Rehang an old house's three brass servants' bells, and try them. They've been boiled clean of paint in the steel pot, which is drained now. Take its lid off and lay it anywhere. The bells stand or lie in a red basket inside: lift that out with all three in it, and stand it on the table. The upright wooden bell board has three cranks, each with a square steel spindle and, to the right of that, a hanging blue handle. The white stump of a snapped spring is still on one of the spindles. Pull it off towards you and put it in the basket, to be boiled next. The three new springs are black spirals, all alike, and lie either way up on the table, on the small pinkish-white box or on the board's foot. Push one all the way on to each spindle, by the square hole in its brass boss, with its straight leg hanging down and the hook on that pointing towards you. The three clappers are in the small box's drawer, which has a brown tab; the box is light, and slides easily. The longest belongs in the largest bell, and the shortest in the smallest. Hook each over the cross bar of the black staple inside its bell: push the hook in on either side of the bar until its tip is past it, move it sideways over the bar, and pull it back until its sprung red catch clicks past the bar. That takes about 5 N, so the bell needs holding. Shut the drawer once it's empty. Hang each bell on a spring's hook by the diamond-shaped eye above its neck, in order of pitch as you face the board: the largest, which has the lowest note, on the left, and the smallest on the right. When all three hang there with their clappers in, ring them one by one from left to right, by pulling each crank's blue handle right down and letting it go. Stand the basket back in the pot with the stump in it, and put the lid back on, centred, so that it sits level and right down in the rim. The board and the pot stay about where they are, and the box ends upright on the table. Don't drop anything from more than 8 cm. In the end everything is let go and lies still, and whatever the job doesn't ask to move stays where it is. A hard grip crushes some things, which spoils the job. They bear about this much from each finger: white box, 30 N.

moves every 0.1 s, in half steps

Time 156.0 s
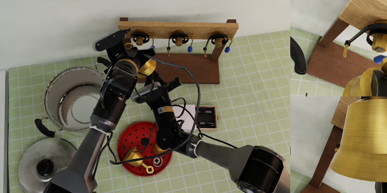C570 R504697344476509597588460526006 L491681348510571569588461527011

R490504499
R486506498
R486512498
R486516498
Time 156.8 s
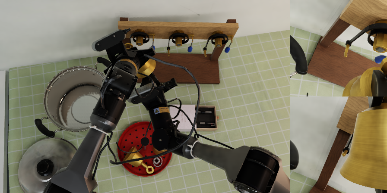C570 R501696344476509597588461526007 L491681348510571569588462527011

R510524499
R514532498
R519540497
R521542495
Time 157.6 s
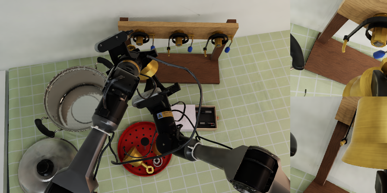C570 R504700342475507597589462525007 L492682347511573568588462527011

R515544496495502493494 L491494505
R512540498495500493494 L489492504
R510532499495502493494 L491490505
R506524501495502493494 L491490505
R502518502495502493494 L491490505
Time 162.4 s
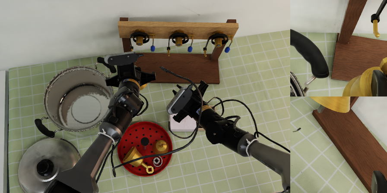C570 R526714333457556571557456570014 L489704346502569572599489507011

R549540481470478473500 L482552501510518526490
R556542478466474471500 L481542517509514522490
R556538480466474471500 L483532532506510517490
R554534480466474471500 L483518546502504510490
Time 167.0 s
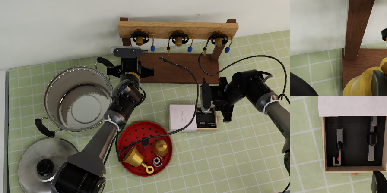C570 R558729323486599500499499600014 L488712358501566575600501498011

L498504514
L498506514
L499504510
L499502506
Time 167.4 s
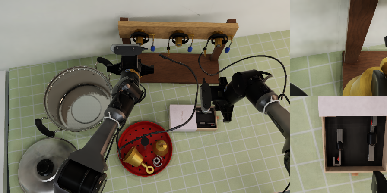C570 R558729323486599500499499600014 L488713360501566575600501498011

hold
hold
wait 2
L499498506
L500500512
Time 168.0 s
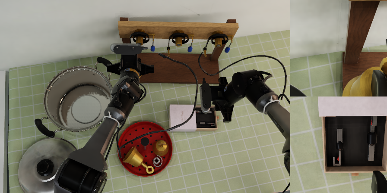C570 R558729323486599500499499600014 L488713361501566575600501498011

L501500510
L499506508
L499508506
L499508504
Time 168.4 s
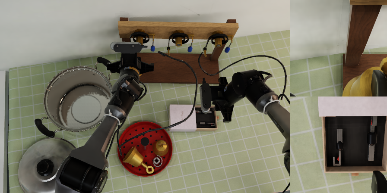C570 R558729323486599500499499600014 L488713362501566575600501498011

L502504502
L502502502500498500516
L502502500500498500516
L500504500500498500512
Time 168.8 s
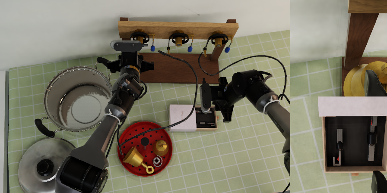C570 R558729323486599500499499600014 L488712363501565576600500499026

L499512496
L501514494
L501514494
L499514496
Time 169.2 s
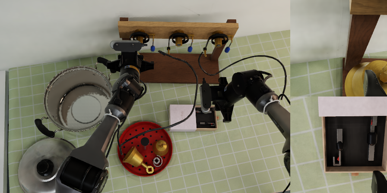C570 R558729323486599500499499600014 L488712363500565576600500499026

L499512496
L498510498
L498508498
L498506498
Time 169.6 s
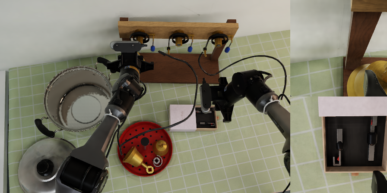C570 R558729323486599500499499600014 L488713363500565576600501499026

L500506498
L500504500
hold
hold
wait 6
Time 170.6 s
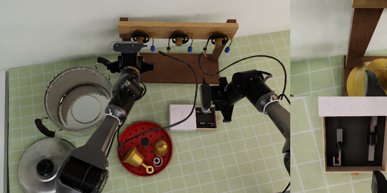C570 R558729323486599500499499600014 L487713362500566575600501500026

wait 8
R500500498499500508500 L502492474
R502500498498500514500 L505482450500502500500
R502500500499500518500 L509474427499506504500
R503496505501502518500 L514466419501510510500
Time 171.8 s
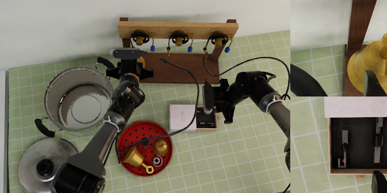C570 R559730321480598497499503600014 L488712354499567574600503498026

R501494506504500513500 L513470441501510508500
R501492508505500507500 L515478440499516518500
R501492510507500505500 L516484432498522530500
R501492510508500503500 L518486418496530538500
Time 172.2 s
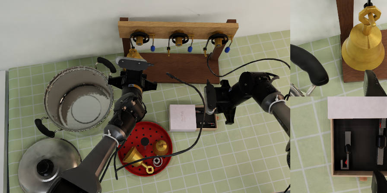C570 R559731321477597496498504600014 L490708344500568573599513489026

R501490510506502503500 L520484416496534542500
R501490510 L519484416498534542500
R501492506 L517486416498534542500
R499494506 L515488415498534542500
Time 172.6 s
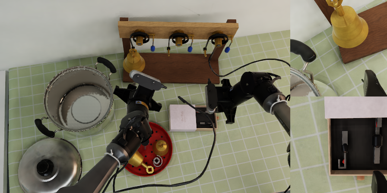C570 R559730322476597498499502600014 L494706330499570572589533470026

R499496504 L515488415498534542500
R499498504 L512488417498534540500
R499498504 L512488417498534540500
L512488417498534540500
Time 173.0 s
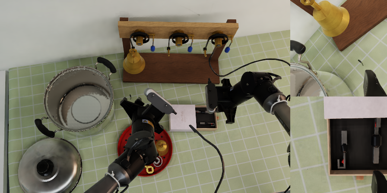C570 R559730322476597498499502600014 L497704317498571570573550452026

L513488415498534542500
L510490417496534542500
L508492418496534540500
L506496420498534540500
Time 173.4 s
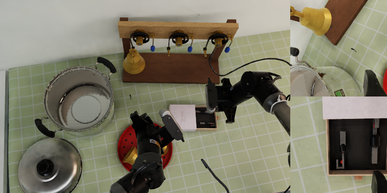C570 R559730322476597499499501600014 L501703303497572569549562438026

L505502422498532540500
L503508428498532540500
L500512433498534540500
L497518439498534540500
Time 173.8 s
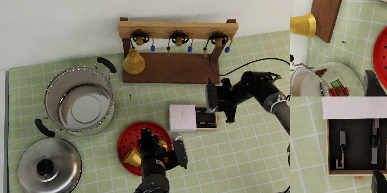C570 R559730322476597499499501600014 L503704291495573568523567430026

L496524445498534540500
L493534450498534540500
L493540454498536540500
L490548460498536540500
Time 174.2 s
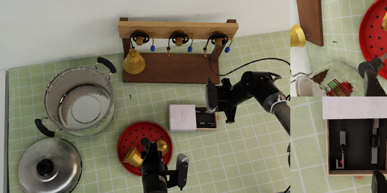C570 R559730322476597499499501600014 L502710283493573567494567426026

L489552464498536540500
L489560466498536540500
L491566468498536540500
L493568469496538540500
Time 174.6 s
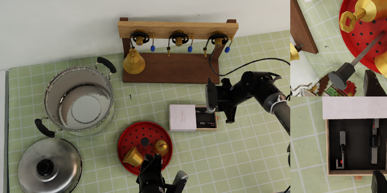C570 R559730322476597499499501600014 L500719277490573567466561428026

L494564473497536536500
L495546481498526526500
L494540483499522522500
L494538485499522522500
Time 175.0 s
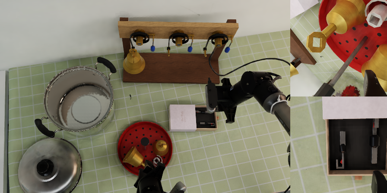C570 R559730322476597499499501600014 L500726274488573567449554433026

L494538485499522522500
L496532485499520520500
L496524489500514514500
L495520491500512512500
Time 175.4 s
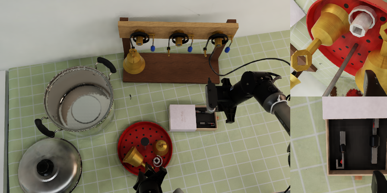C570 R559730322476597499499501600014 L499731272488573568439548437026

L493520491498512512500
L493522491498512512500
L494522489498514514500
L495520491500512512500
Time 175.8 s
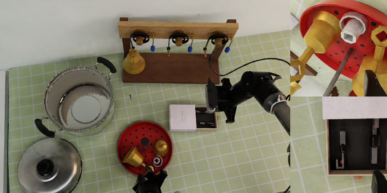C570 R559730322476597499499501600014 L499733270487573567434544440026

L495514493501510510500
L495510495501506506500
L494508497501504504500
L494506497499504504500
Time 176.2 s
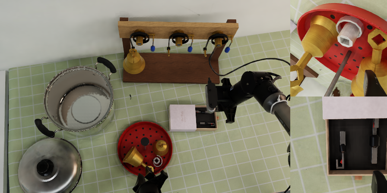C570 R559730322476597499499501600014 L499734270487573568432543441026

L494506497
L494506497
L496504499
hold
hold
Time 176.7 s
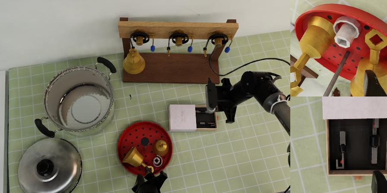C570 R559730322476597499499501600014 L499734270487573568431542442026

hold
R502500500501498506500 L502498502491494505500
R504500501500498512500 L503494507483488508500
R506502499500500516500 L506494511473482508500
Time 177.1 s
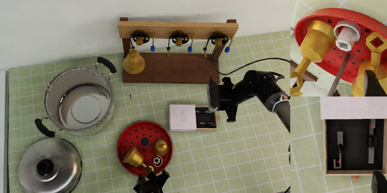C570 R559729323472596499499500600014 L500734270485576564430537439026

R507504495500500516500 L504496513466478509500
R505506493499500510500 L501498508477482507500
R501504492 L499498506475484506500
R501504492 L499496508469482507500
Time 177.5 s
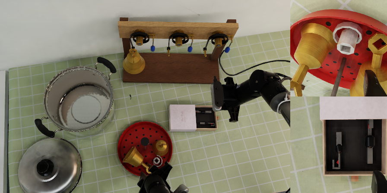C570 R560729323466594499499500600014 L501734272476583550435524428026

R501504492 L501494510467482507500
R501504492 L499494508467482505500
R501502494 L497496504477488503500
R501500496 L496496499488492502500
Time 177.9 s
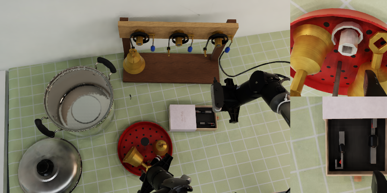C570 R560730322466594499499501600014 L501734273470589535440511421026

L496496499496494501500
L498496500
L500496500
L502494500
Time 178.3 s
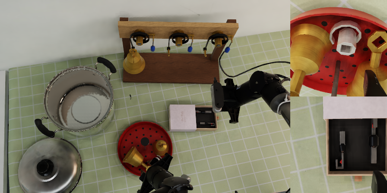C570 R560730322466594499499501600014 L501734273469589534440510421026

L500496500
hold
hold
hold
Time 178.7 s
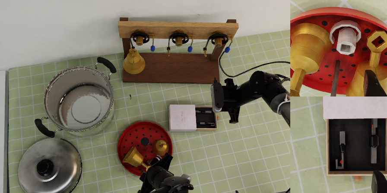C570 R560730322466594499499501600014 L501734273469589533441509420026

hold
R490518499 L495516507
R482534497 L490534515502500498500
R478544497 L487544518
R476548496 L487550518
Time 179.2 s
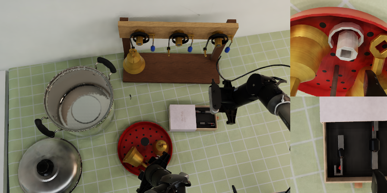C570 R558733322466594501500500600014 L499738274469589533442509419026

R480548497 L487544516
R482544497 L490538515
R484540496 L492524511
R486538496 L497514506
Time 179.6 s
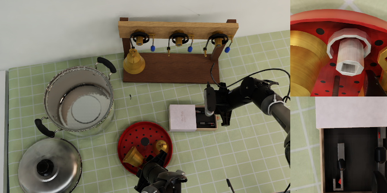C570 R556739323466594501500499600014 L498743276469589533442510419026

R490528497 L500508502502504500474
R493520495 L498506502500504500474
R495514495 L498504502500504500488
R495512495 L498504500500504500490
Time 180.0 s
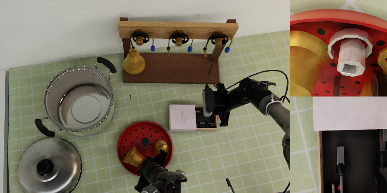C570 R555740323466594501500499600014 L498743277469589533442510419011

R497512493 L498504500500504500490
R497512493 L498504500500504500490
R497510495 L498504500
R498506498
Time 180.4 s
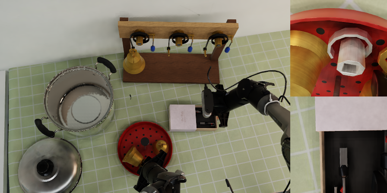C570 R555742322466594499499501600014 L497743277470589534441510420011

hold
hold
R500500500500498502486 L500478498
R500500500500498502486 L503454496
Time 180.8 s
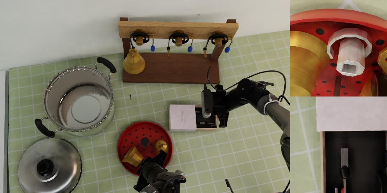C570 R555742322466594499499501600006 L497743277470589534440510421011

R500500500500500500494 L504432499502490488490
R500498500500500500494 L503414505503480478490
R502492502499500490494 L505410507505472468490
R502486502501500478494 L507414507506468462490
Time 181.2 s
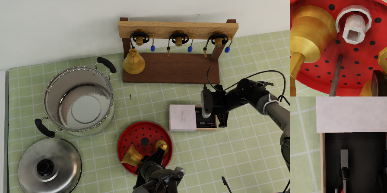C570 R554742322468595499499501600006 L497734276477592531449516415011

R506482503502500476494 L508416503504466460490
R510480501502500476494 L512418502504464458490
R516470502502500486494 L514418502504464456490
R520460503501502492494 L514418504505464454490
